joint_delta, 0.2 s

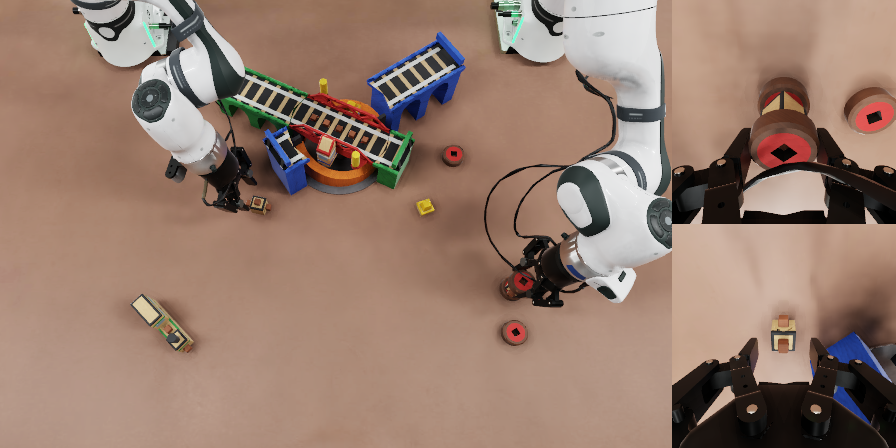R joints 25 19 11 -135 24 164 115, 443 -187 66, 6 25 -97, -98 21 0, 58. L joints -42 41 37 -104 -50 131 -69, 640 387 69, 3 -24 -97, 100 5 2, 52. Camera 859 22 1059, -33 -1 -94, 0 100 -1

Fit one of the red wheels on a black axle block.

R500500500500500500500501 L535517483559562429632460
